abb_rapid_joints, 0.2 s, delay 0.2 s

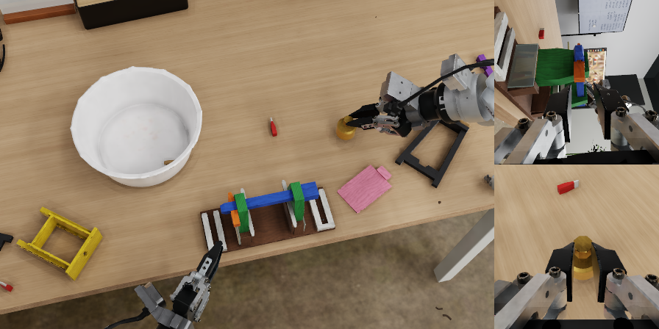R joints 14 43 -55 54 56 -11 -54, 686 -243 61, 38 67 -64, 87 -49 0, 16. L joints 26 -29 50 -112 -147 -14 27, 493 49 97, 76 -65 0, 1 1 100, 22. Camera 181 80 1010, 44 -11 -89, -24 -97 0
T_ROB_R: MoveAbsJ [13.8,43.0,-55.2,54.1,55.7,-10.7,-54.5], vmax, fine, tool0;
T_ROB_R: g_MoveTo 16.2;
T_ROB_L: MoveAbsJ [25.9,-28.7,50.1,-111.6,-147.4,-14.5,26.6], vmax, fine, tool0;
T_ROB_L: g_MoveTo 22.3;

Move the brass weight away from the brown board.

T_ROB_R: MoveAbsJ [12.1,44.7,-54.6,51.1,56.1,-9.0,-53.8], vmax, fine, tool0;
T_ROB_R: g_MoveTo 0.0;
T_ROB_L: g_MoveTo 23.1;
